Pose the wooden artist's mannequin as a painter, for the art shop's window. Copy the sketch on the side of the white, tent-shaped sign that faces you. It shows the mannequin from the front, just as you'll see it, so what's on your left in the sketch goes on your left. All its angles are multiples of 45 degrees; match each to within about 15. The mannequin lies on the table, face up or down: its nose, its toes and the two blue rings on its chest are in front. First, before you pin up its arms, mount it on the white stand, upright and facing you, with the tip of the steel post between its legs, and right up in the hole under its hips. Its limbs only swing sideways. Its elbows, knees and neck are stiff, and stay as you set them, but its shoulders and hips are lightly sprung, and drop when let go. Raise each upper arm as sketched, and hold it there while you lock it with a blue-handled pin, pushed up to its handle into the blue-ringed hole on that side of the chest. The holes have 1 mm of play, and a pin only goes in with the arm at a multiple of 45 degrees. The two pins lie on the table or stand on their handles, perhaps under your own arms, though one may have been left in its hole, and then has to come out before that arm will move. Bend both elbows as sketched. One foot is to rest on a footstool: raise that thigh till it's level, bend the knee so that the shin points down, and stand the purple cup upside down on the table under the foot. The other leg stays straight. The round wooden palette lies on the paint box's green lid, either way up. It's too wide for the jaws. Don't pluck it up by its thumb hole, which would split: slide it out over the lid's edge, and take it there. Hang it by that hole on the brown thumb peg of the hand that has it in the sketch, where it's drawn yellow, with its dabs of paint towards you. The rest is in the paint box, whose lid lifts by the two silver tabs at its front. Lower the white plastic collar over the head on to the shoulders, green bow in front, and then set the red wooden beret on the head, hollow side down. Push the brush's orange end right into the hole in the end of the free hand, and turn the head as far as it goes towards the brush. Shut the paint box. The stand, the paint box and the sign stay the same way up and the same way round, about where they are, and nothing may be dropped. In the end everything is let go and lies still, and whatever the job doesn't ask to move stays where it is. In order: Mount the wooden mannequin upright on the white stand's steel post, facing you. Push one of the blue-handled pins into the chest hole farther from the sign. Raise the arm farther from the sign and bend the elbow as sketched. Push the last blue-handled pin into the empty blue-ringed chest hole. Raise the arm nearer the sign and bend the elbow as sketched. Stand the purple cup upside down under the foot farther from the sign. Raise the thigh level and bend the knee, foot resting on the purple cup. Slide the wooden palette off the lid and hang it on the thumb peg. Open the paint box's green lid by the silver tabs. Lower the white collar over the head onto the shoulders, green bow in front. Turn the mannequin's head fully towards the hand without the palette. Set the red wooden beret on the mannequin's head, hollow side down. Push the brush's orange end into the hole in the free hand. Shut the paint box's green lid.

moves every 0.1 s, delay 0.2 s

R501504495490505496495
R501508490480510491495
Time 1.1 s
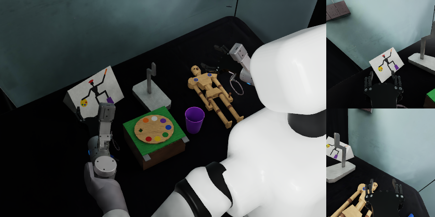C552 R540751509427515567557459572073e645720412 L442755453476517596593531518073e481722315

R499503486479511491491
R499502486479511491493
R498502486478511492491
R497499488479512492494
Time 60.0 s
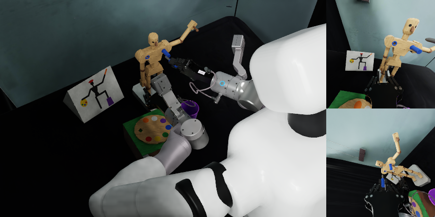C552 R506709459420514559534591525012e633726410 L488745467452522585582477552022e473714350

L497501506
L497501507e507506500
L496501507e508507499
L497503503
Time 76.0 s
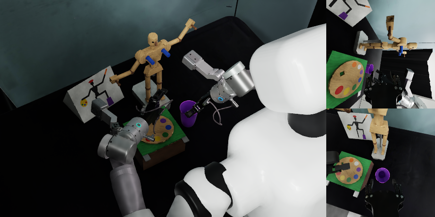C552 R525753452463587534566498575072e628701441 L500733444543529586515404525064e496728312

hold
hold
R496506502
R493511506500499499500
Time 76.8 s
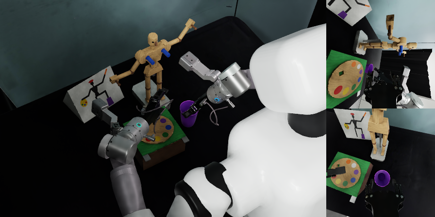C552 R522757455464587534566498575072e626700442 L501733444543529585514404525064e496728312

R496505502
R496505502
R495506501
R496506501
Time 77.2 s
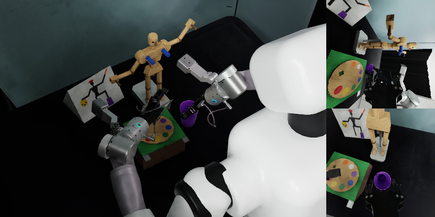C552 R521761456464587534566498575072e625699443 L501733444543529585514404525064e496728312

R497505500
R498503499
R499501498
R499500498500500501480
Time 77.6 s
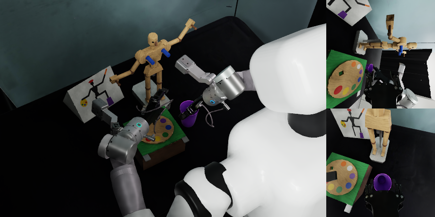C552 R520762457464587534566498575072e624699442 L501733444543529585514404525064e496728312

R499500498500500501480
R500500498500500500487e499496502
R500501499500500500490e499496503
R500500499500500500490
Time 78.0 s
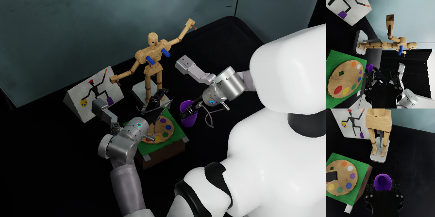C552 R520762457463587534566498575063e624699442 L501733444543529585514404525064e496728312

R500500500500500500490
hold
hold
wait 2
R500487500
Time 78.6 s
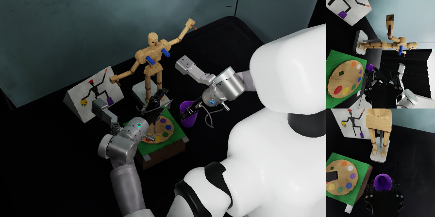C552 R520762457463587534566498575063e624698443 L501733444543529585514404525064e496728312

R500473500499500501490
R501468505498502513490
R504473508497504523490
R512484509495505526490
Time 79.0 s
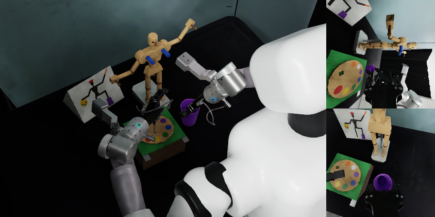C552 R520756456460586532566502575063e627697443 L501733444543529585514404525064e496728312

R512489507494504527490
R512491507494505527490
R511492506494505526490
R507493502495506526490
